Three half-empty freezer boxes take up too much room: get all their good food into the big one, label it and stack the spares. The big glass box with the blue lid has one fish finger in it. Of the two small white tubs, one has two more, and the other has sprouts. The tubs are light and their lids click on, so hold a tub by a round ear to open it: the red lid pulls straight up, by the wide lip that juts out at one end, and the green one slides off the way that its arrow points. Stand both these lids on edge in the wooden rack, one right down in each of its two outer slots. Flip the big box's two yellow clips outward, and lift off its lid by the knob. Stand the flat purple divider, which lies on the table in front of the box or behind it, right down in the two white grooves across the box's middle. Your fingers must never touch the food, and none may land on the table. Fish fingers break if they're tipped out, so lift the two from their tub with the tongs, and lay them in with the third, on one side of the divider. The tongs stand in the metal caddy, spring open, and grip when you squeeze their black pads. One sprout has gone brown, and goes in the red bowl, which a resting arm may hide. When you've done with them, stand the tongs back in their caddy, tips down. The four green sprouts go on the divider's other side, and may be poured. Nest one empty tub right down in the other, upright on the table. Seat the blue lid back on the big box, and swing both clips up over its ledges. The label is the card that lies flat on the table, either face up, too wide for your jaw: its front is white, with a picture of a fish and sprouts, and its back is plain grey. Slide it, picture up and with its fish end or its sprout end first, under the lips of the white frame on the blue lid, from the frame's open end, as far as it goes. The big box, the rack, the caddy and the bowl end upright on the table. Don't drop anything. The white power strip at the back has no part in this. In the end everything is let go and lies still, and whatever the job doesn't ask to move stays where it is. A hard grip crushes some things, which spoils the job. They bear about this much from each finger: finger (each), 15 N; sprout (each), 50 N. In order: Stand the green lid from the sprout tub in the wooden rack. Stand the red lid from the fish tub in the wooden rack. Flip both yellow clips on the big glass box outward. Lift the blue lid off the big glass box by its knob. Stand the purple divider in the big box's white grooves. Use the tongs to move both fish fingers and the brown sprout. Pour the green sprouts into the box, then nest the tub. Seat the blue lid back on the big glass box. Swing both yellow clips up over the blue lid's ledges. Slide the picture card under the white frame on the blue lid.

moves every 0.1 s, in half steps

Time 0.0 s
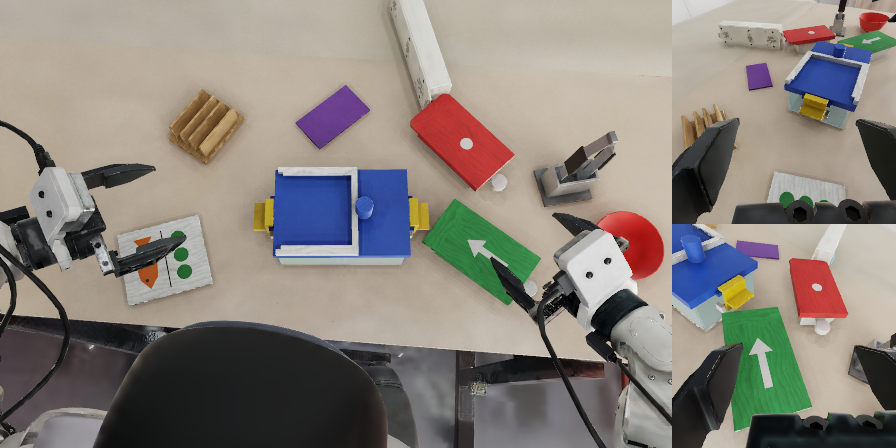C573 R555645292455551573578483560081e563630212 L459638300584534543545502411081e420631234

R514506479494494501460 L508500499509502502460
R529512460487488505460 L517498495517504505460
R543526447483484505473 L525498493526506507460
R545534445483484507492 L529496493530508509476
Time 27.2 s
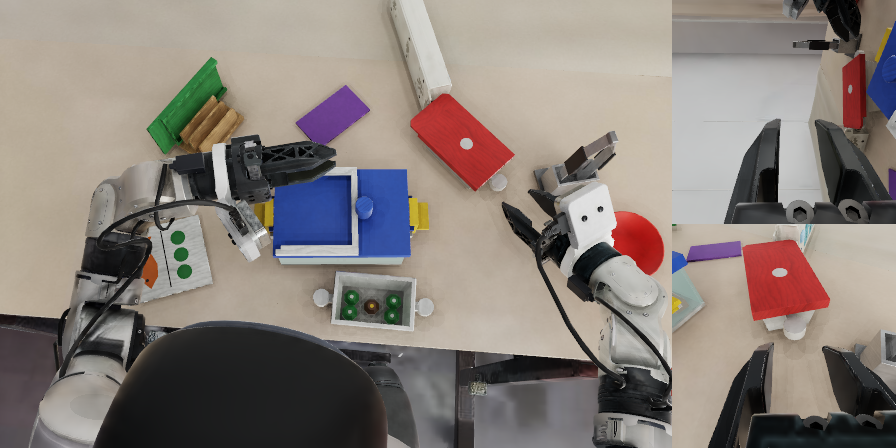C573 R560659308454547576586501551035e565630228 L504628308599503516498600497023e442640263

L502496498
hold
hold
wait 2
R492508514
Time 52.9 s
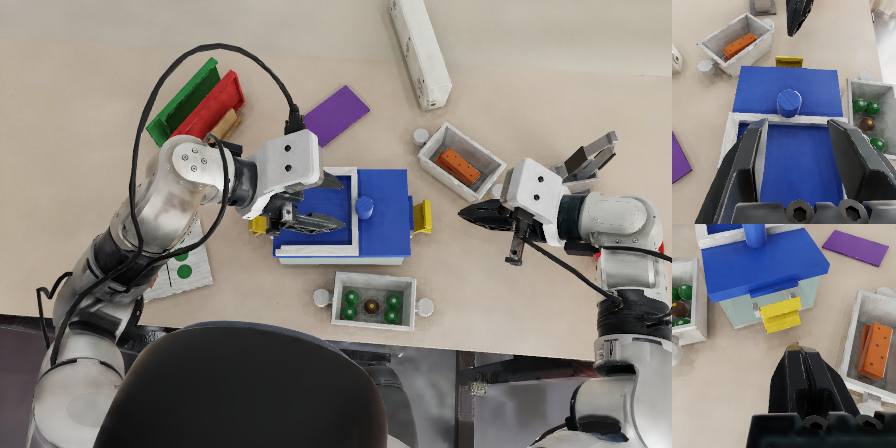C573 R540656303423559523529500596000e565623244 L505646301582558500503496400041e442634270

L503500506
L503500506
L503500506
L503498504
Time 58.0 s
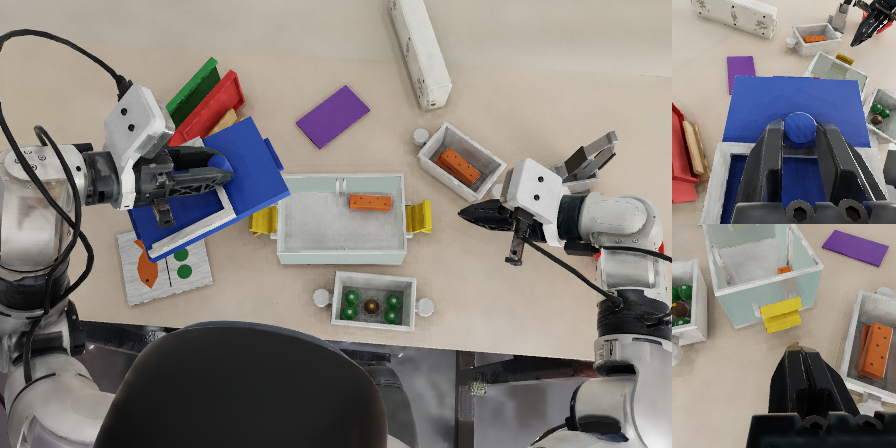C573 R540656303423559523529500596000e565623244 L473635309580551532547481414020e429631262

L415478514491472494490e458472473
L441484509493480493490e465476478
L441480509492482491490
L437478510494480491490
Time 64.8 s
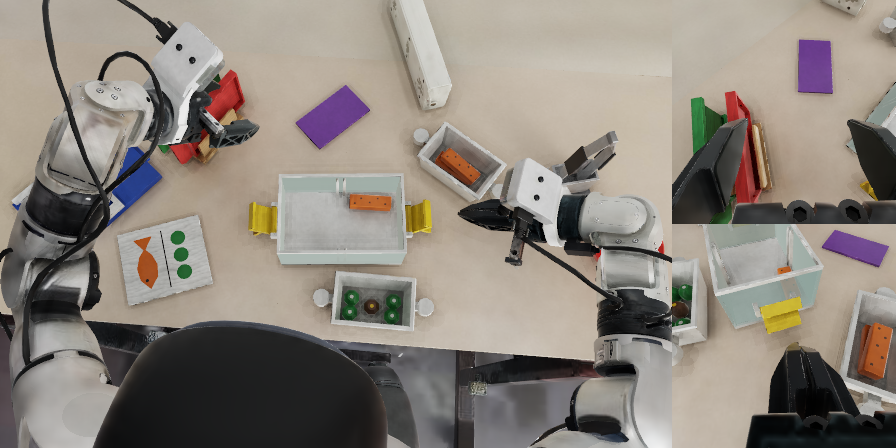C573 R540656303423559523529500596000e565623244 L475645331554571545567496426069e437622275

L573530523494502509500
L571534523495502507500
L563540523497502507500
L555540520499502506500
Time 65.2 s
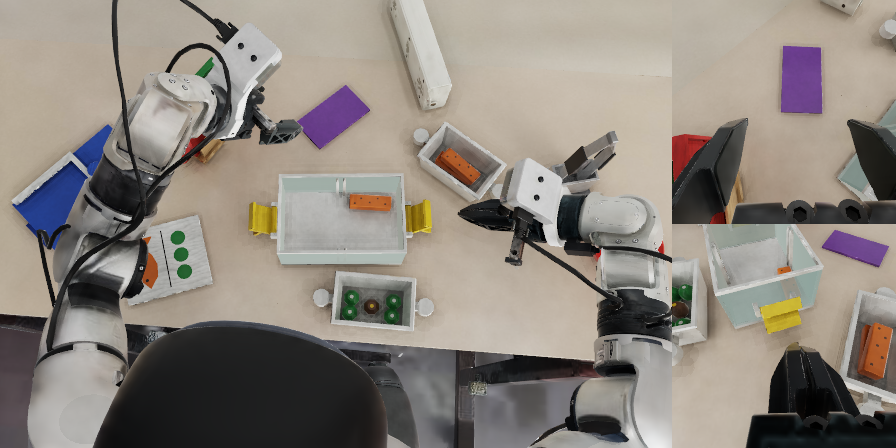C573 R540656303423559523529500596000e565623244 L487652334552575541566495425069e447623280

L544536518
L538526517503504504500
L529512513
L527506511
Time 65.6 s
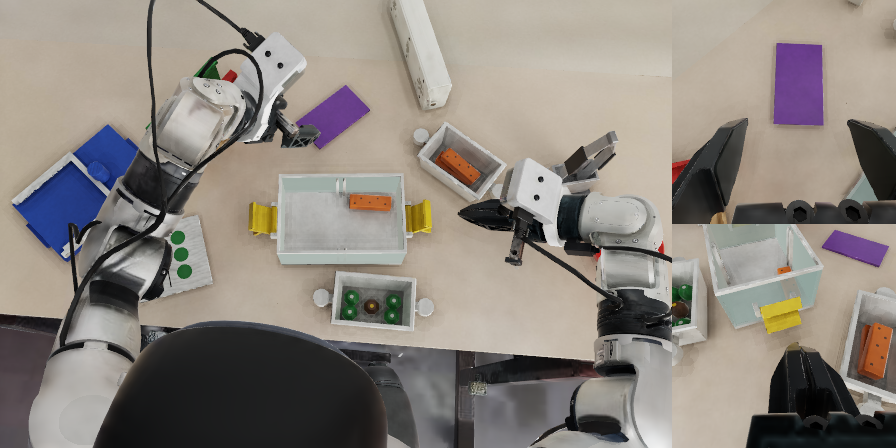C573 R540656303423559523529500596000e565623244 L491658336551577540566495425069e452624280

L526504509
L528504509502504502500
L526502509
L524502508
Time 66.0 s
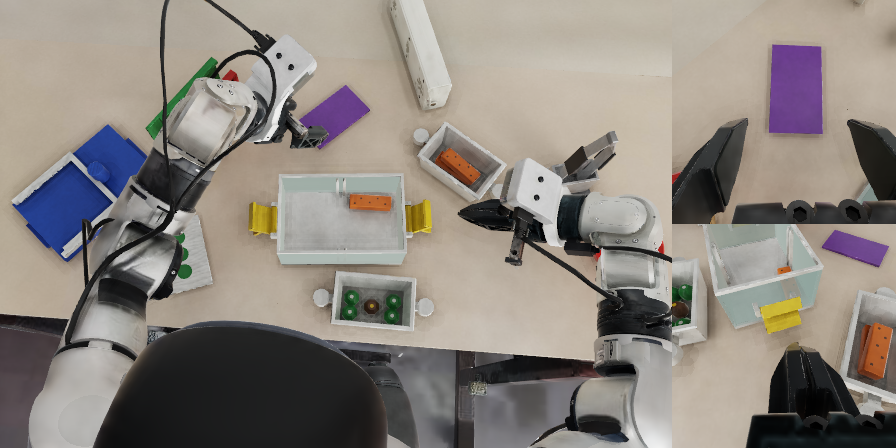C573 R540656303423559523529500596000e565623244 L493661336550577539566494425069e454624281

L524502508
L524500508504504501500
L521500506504504501500
L519494505504504501500
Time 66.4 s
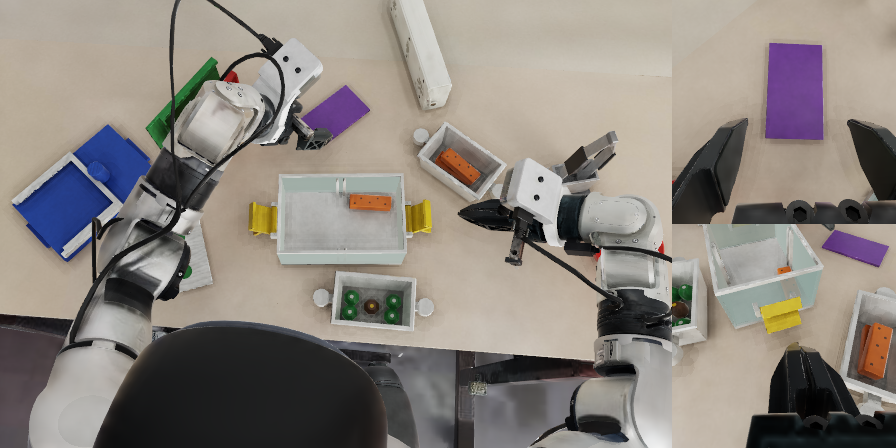C573 R540656303423559523529500596000e565623244 L495663337550578539566494425069e456624281

L517490505506504501500
L515488503504504501500
L515488503504504501500
L515488503504504501500
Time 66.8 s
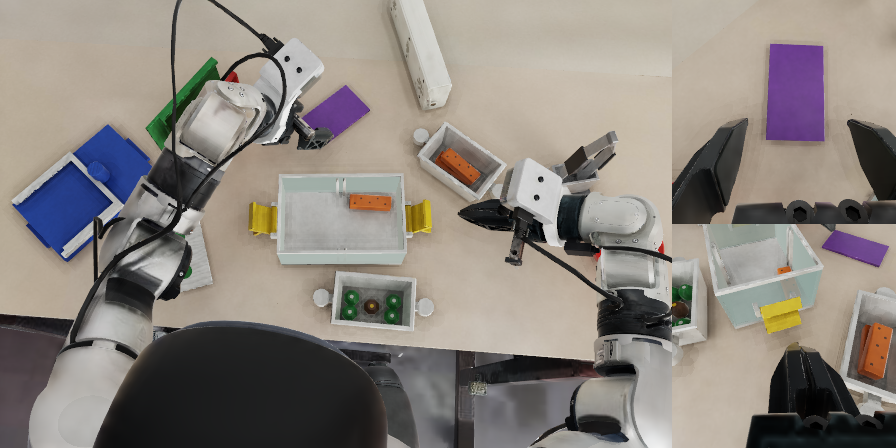C573 R540656303423559523529500596000e565623244 L495663337550578539566495425069e456624281

L515488503504504499500
L513490502
L506494501
L504496501
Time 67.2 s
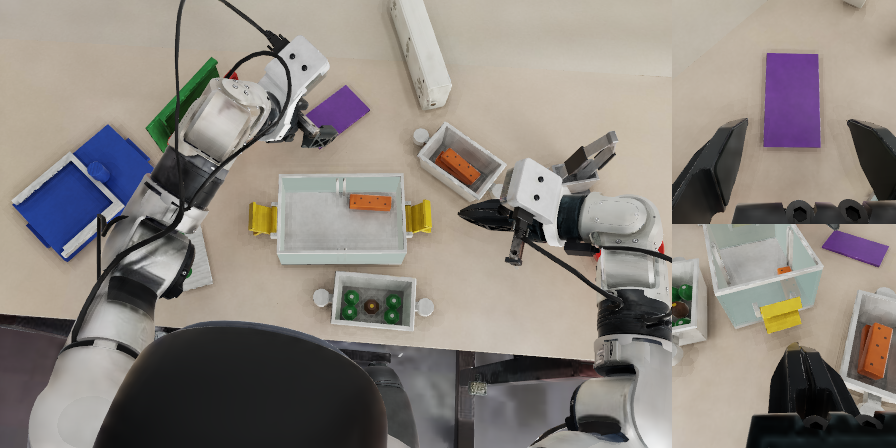C573 R540656303423559523529500596000e565623244 L496662338550577539565496424069e457624281

hold
hold
hold
hold
L503516504500500502500
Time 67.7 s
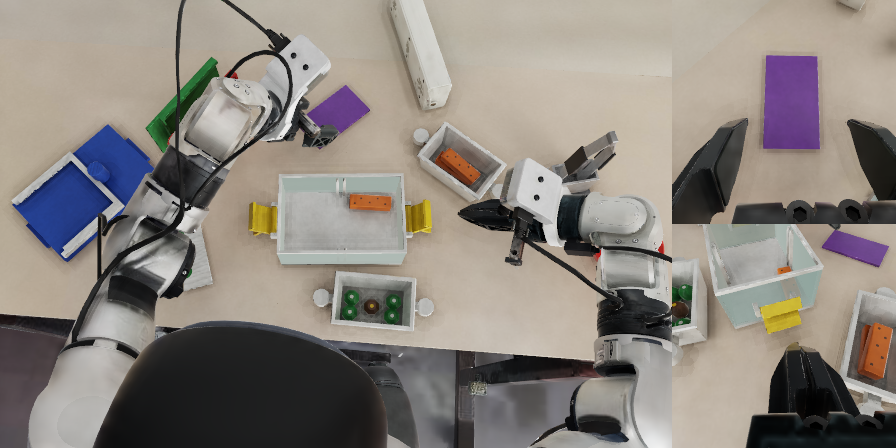C573 R540656303423559523529500596000e565623244 L497662338550577539565496424069e457624281

L505528507
L506534509502502502500
L501530508
L499524506
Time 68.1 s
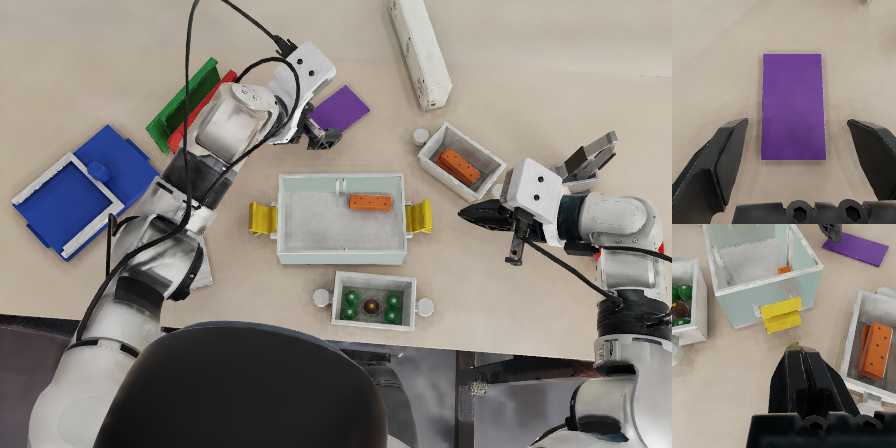C573 R540656303423559523529500596000e565623244 L498666339551576540564497423069e459624281

L498526502
L498522500
L498522500
L496522499
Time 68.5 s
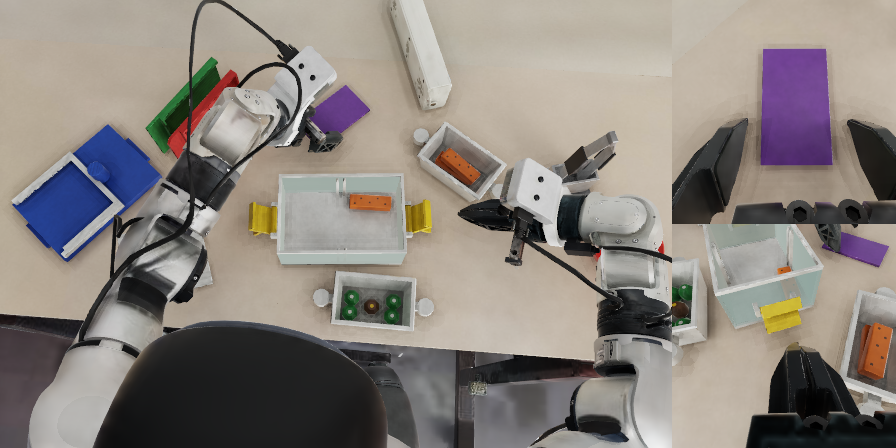C573 R540656303423559523529500596000e565623244 L498669340551576540564497423069e460625280

L496524499
L498518498
L498512498
L498506498
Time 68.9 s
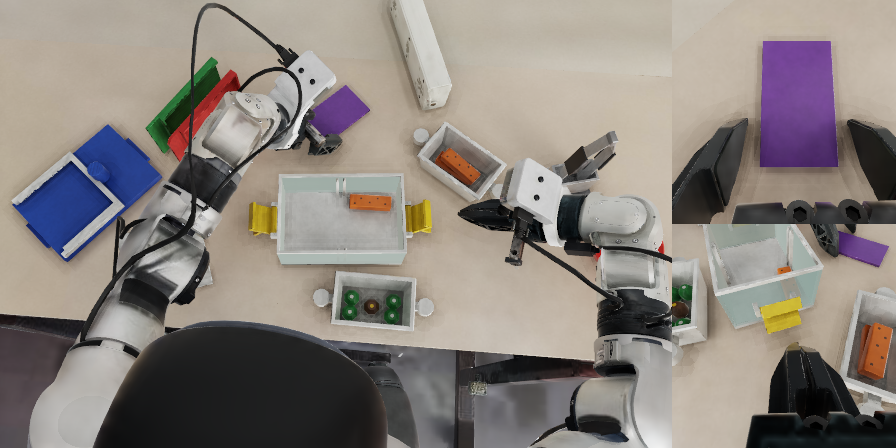C573 R540656303423559523529500596000e565623244 L498671340551576540564497423069e460625280

L498506498500500502460
L497506496500500502460
L497506496500498502460
L497506496498498502460
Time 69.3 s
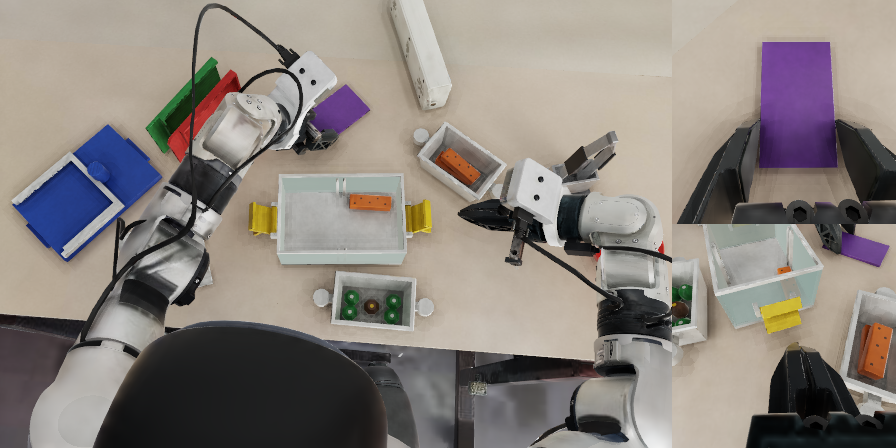C573 R540656303423559523529500596000e565623244 L498671340550576541564499423051e460625280

L497506496498498500460
L497506496496500501460
L497506496
L497506496
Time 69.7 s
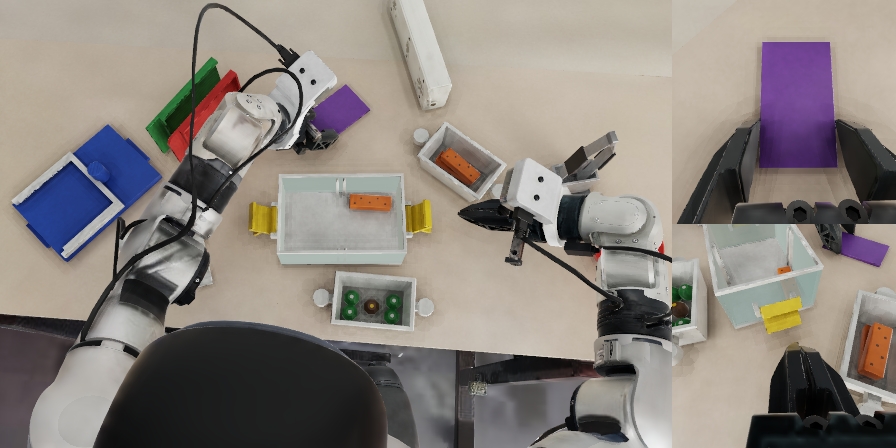C573 R540656303423559523529500596000e565623244 L498671340551576541564498423051e460625280

L497504496
L497504496
L498504498
hold
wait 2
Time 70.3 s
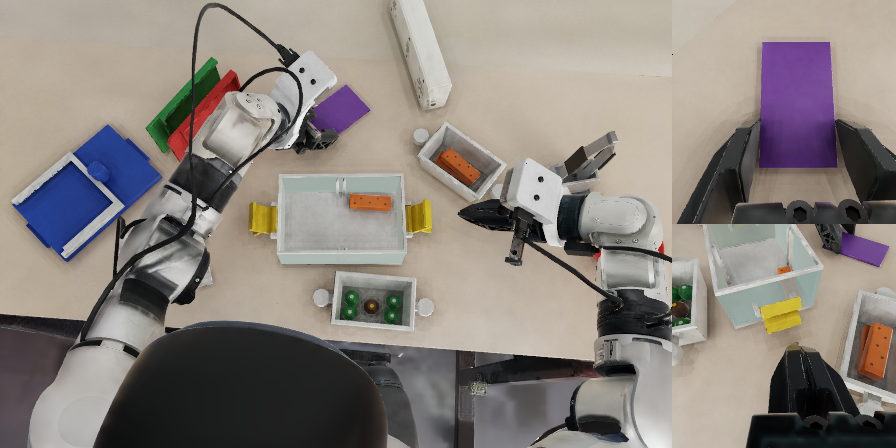C573 R540656303423559523529500596000e565623244 L498671340551576540564498423051e460625280

hold
R491478504509498492520 L499478496
R481454508517496485520 L499452496498500498490
R468432514526492477515 L499434486492504487490
R461424517531492472500 L505422481487508476490
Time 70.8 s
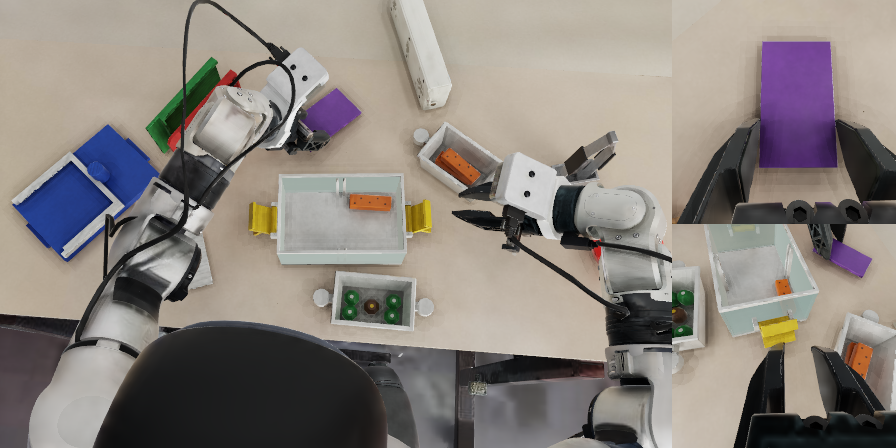C573 R537648304428564527525488596020e567620242 L495668337550579535565493424051e457624281

R457436520533492470500 L512422475484510466490
R459448520535492467500 L513432471481510465490
R459464522535492467500 L511438472481510463490
R463476521535492467500 L509440472481512463490
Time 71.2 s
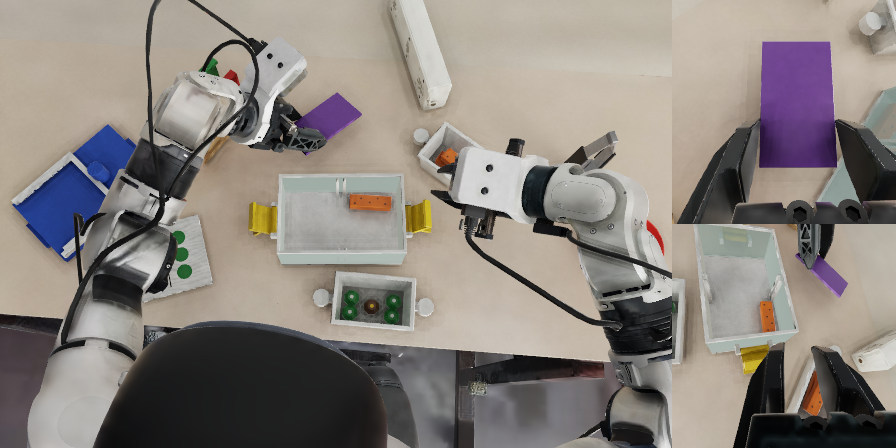C573 R529639307438570536516466593020e569615243 L495660330564574522559470425051e452622281

R463486521535492467500 L507442470479512463490
R463490521534492465500 L507444470479510463490
R463494521536492465500 L505444475481510465490
R463498521536492465500 L506444477484510466490
